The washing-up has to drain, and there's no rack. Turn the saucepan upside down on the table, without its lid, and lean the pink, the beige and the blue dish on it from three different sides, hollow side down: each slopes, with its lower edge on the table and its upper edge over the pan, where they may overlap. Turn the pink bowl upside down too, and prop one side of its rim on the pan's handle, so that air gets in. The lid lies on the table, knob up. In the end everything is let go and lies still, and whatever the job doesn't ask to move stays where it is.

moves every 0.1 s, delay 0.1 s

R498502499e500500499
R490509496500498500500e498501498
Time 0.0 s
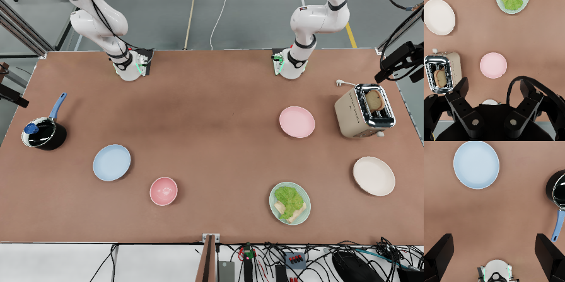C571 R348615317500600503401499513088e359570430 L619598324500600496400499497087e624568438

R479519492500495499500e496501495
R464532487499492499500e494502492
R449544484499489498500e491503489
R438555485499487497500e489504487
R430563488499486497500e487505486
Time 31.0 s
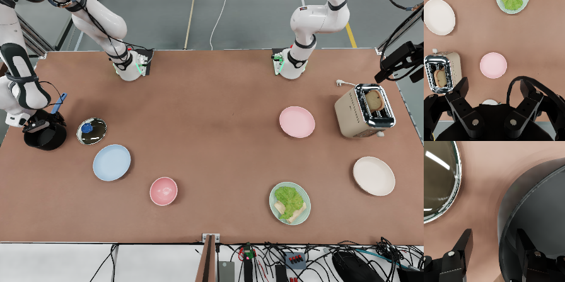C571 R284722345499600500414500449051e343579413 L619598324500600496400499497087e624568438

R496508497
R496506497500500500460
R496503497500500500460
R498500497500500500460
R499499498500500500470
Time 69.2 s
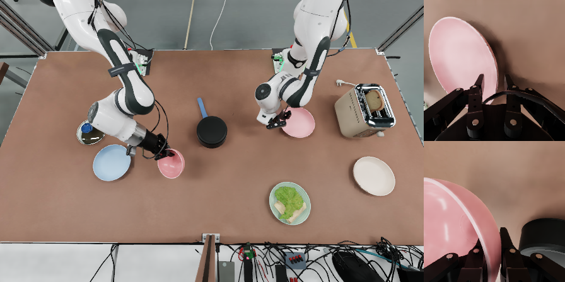C571 R453694302553584487488523597014e386583410 L597729358551586503414551497037e598578421

R519483532513507486490 L507508498499502497500
R519482534514507486490 L505508499
R520481536516507485490 L504506499
R518483530514506487490 L502503500
R519483532515506486490 L500500499499499500463
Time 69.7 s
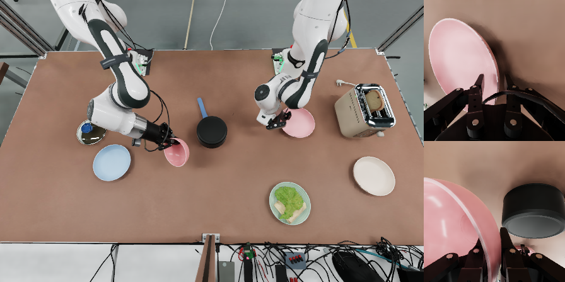C571 R459689315563577499495505600014e383580414 L598731358553585502415553498037e596579420

R521482534517507485490 L500499499499499500463
R518484528514506487490 L500499499499499500463
R519484530516506487490 L500499499500500500480
R521482533518506486490 L500499500500500500493
R518484526514506488490 L500499500500500500493
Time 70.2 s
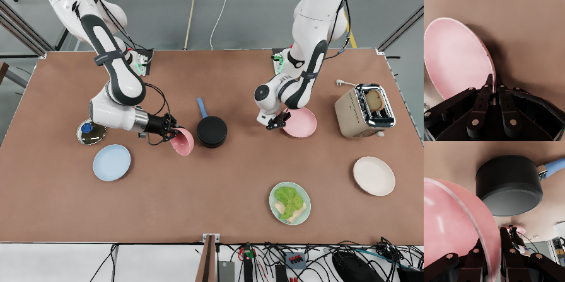C571 R465685328572568511498486599014e381578416 L598731358553585502415553497007e596579420

R518484528516506487490 L500499500500500500493
R520482531518506486490
R516484524515505488490
R517484525517506488490
R519482528519506488490
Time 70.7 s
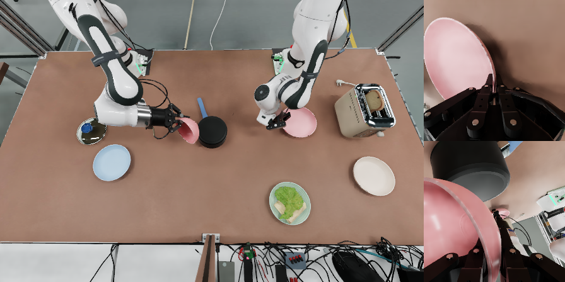C571 R471682340580556523497466594014e380577417 L598731358553585502415553497007e596579420

R523481534523506487490
R524481536524506487490
R524482535525507488490
R524483533526507488490
R524485532527507489490
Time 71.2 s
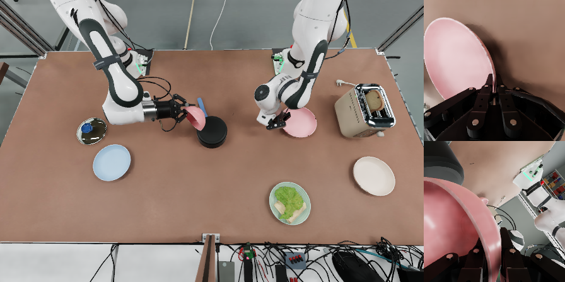C571 R478678355586538535494441580014e380577417 L598731358553585502415553497007e596579420

R524487530527507490490
R524492527527507492490
R525495525528507493490
R526501523528507494490
R526505521529507494490
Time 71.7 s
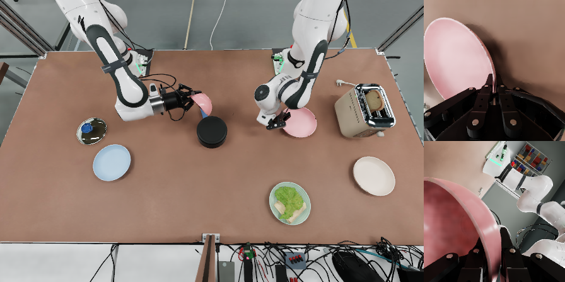C571 R485674371589519542491418557014e381578417 L598731358553585502415553497007e596579420

R527510520529507496490
R528514518529508497490
R528519515528508498490
R526520512525508499490
R523519508521508499490
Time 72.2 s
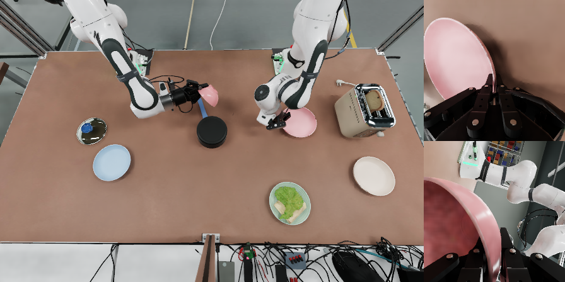C571 R493678383590503543491404526014e385581413 L598731358553585502415553497007e596579420

R520517503517507500490
R517515500514507500490
R515513498512507500490
R514511496510507500490
R513510496509507500490
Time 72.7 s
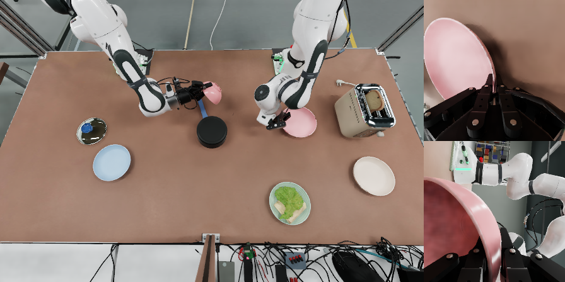C571 R497683389591497540493401509014e389585409 L598731358553585502415553497007e596579420

R512510495508506500490
R512510495508506500490
R512510495508506500490
R511509494506506500490
R510507492505506500490
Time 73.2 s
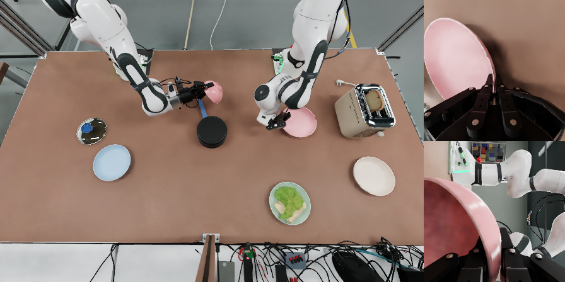C571 R499686391592495539494400501014e391587408 L598731358553585502415553497007e596579420

R509505491503506500490
R508504490503506500490
R508504490502506500490
R508504490502506499490
R507505492502505500490
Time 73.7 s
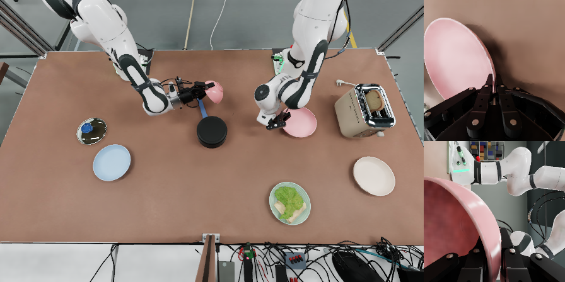C571 R500686390593494537494400499014e391587408 L598731357553585502415553497007e596579420

R504505494501503500490
R502504495
R501502495
R501501496
R501500497
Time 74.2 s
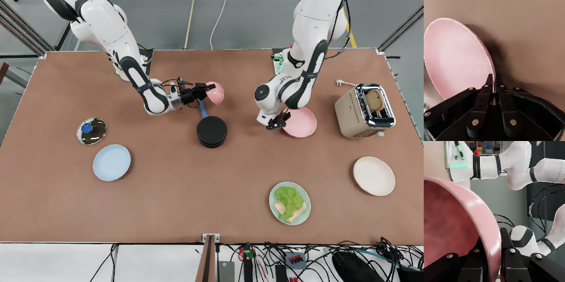C571 R501687389594494534494400497014e392588407 L598731357553585502415553497007e596579420

hold
hold
hold
hold
hold
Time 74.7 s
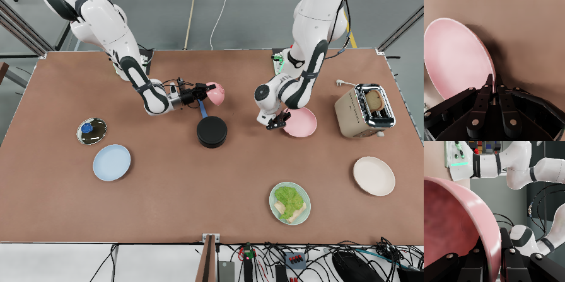C571 R501687389594494534494400498014e393588407 L598731358553585502415553497007e596579420

hold
R500516503499500503490
R501531505498500506490
R501532506498500506490
R502532505499500504490
R502530502
R501526499
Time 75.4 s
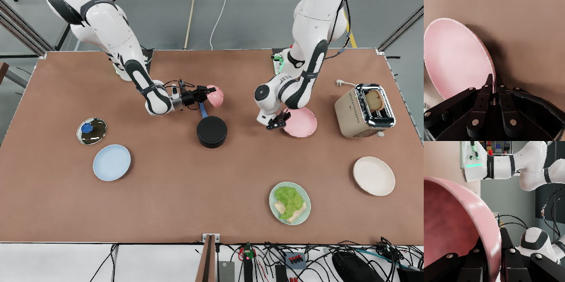C571 R501697390594500534500400500014e395591405 L599731358553585502415553497007e596579420

R501522498
R501516498
R501511498
R501505498
R501502499
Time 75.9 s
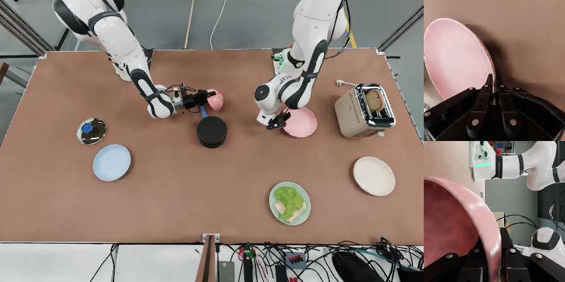C571 R502704390594501534501400500014e397596401 L599731358553585502415553497007e596579420

R500502500
R499502500
R499502500
R499502500
R495502499499500502514
R492501498498500505513
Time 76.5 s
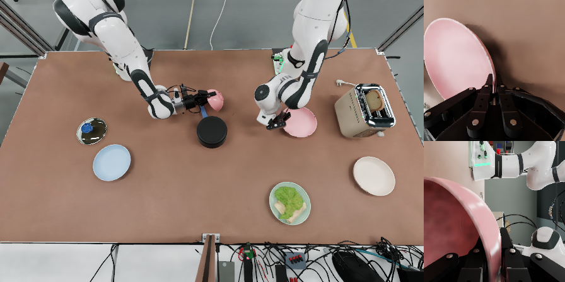C571 R502704390594501534501400500014e398596401 L599731358553585502415553497007e596579420

R489503497496500513527
R486501497493499519517
R485496499492498524527
R483490504492498526515
R479490506492498527528
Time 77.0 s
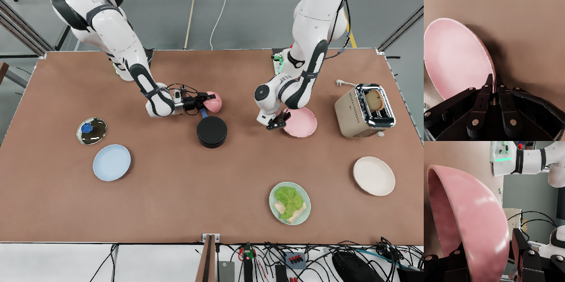C571 R501710386593519531518402507049e397592405 L599731358553585502415553497007e596579420

R476494508492498527516
R475502507493498526523
R476508506493498525511
R477513504494499522514
R477516502495499518505
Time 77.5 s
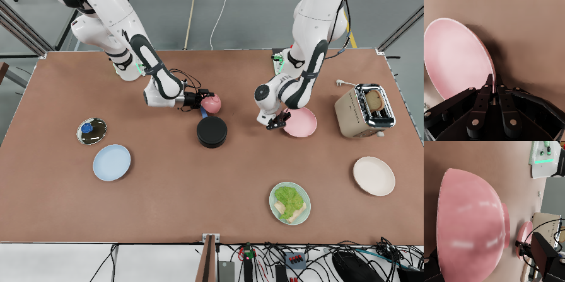C571 R496713386582550528547414518081e395583416 L598731358553585502415553497007e596579420

R475513500497499513500
R473510498498499509500
R471505496499499507500
R471502496499500506500
R477498498500500505500
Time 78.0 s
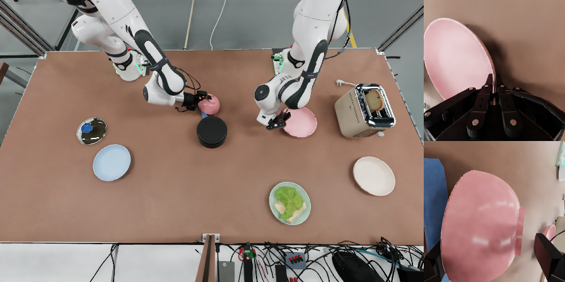C571 R491719384574562526558421522086e395583418 L598731358553585502415553497007e596579420

R475488498500499504500
R471478497500499503500
R474477498
R479478501
R484482505
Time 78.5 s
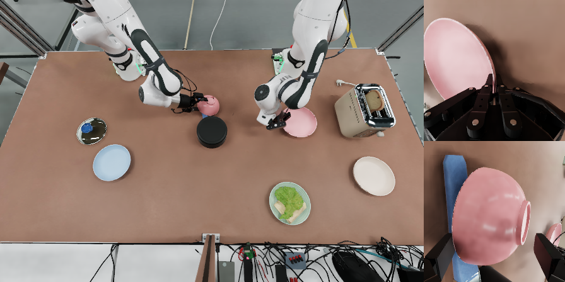C571 R485718381573564524560423523086e393582419 L598731358553585502415553497007e596579420

R487487508
R490489506
R494491503
R498494501
R500498500
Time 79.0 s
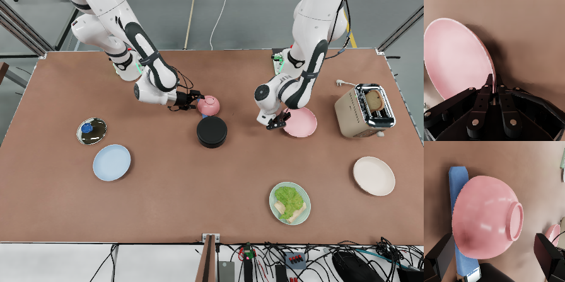C571 R481715383572565526561424522086e390579422 L598731358553585502415553497007e596579420

R502501500
R502503499
R502503499
R502503499
R502503499
R502503499
R502503499
R502503499
R502503499
R502502498
R502502498
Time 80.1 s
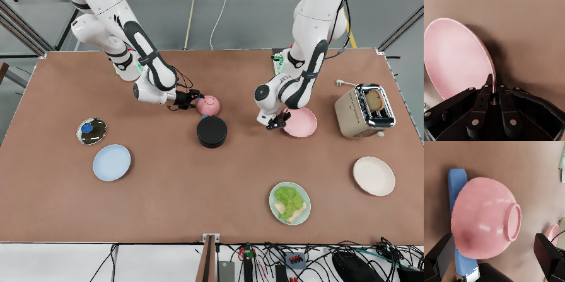C571 R481714383572565526561424522086e389578422 L598731358553585502415553497007e596579420

R502501497
R502500497
R502500498
hold
hold
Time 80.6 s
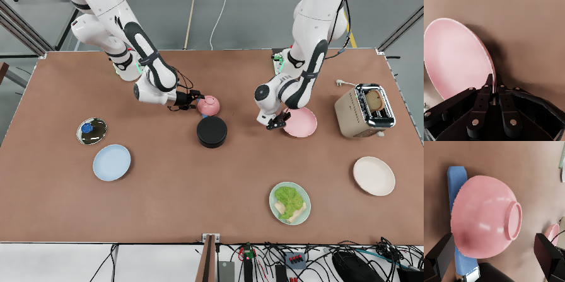C571 R482715383572564526561424522086e389578422 L598731358553585502415553497007e597579420

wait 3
R494478498 L499476500
R488455496 L498453500
R479438487496500500493 L487435499500501504493
R472427480492501500493 L474426498499501509493
R467445479488501500491 L464436500500501512493
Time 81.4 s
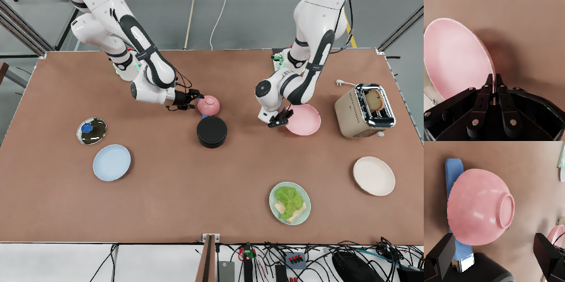C571 R480707378571566525561425525082e386576425 L598719357554584501416554498007e602575425

R465468480486501501500 L459451502500501513493
R465490481485500503500 L458464502501501513493
R473501488488499503500 L467481501501501510493
R475506486488499504500 L466483499501501509493
R474507482487499504500 L463481497501501510493
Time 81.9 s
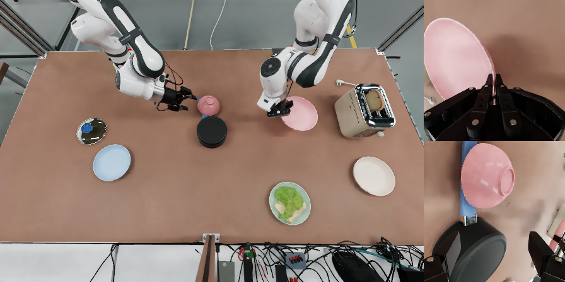C571 R472697369570570514562431537076e378571432 L586701357540591499409540500007e614569437

R472507477484499505500 L456476495501501512493
R476505482488499503500 L463479493501500510493
R475505482488499504493 L462477492501500511493
R473506480487499504493 L460476492501501512493
R470508477485499506494 L454474492501501513493
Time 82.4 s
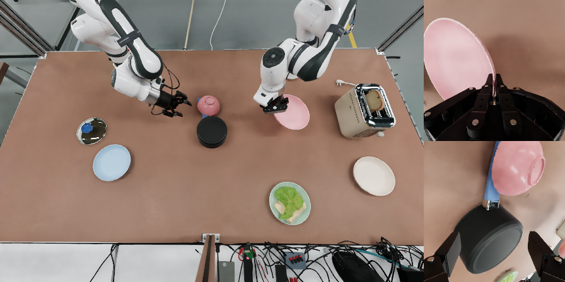C571 R465700360566575503565441548072e378571432 L574694357529596499404529502007e616568440

R476507483488499504500 L462479492501501510493
R475508483489499505500 L459479492500501511493
R473509481488499506500 L457478492501501512493
R468510477486499507500 L451476491501501514493
R474508483489500505500 L460480490500500512493
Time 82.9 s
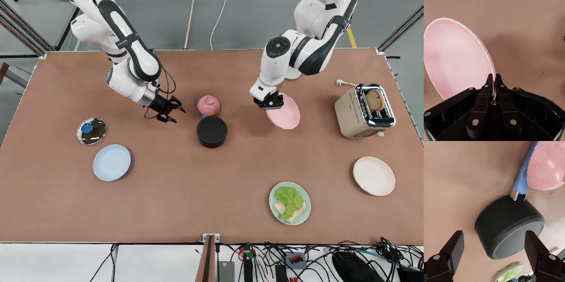C571 R456702352560580492568455558069e377572431 L562686356515599500401515505007e618567442

R473508484490500506493 L458480489500500512493
R470509483489500507493 L455480489500500514493
R466509480488500508494 L448478488501501516493
R472508485491500506500 L457483488500501513493
R470508486491500507500 L456482487500501513493
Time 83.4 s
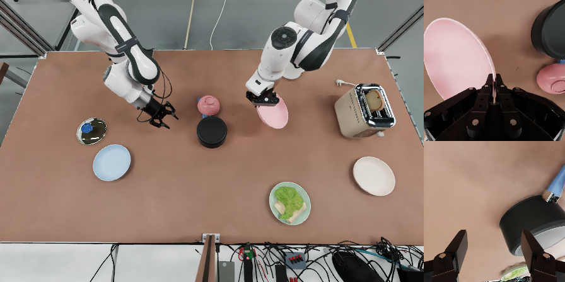C571 R447705344552583481570471566062e378572430 L549679356500600501400500507007e618567443

R467508485490500509500 L453482487500500515493
R463509483489500510500 L446480486500500517493
R470508489492500508500 L456485486500500513493
R467509490492499509494 L455486484500500514493
R463509489491499510494 L451487483500500515493
